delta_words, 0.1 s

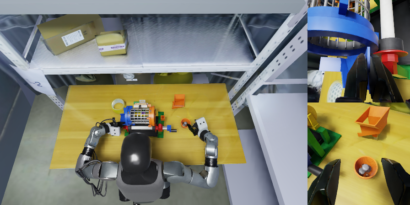R 245 939 358, -40 51 77, 90 3 44, 49. L -157 976 362, 78 45 44, 4 66 -75, 3. Camera 1116, 2 89 46, 100 -2 0

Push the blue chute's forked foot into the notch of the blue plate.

R right 0 tipaway 0 open 1 L right 1 down 9 away 2 tipaway 0 close 3
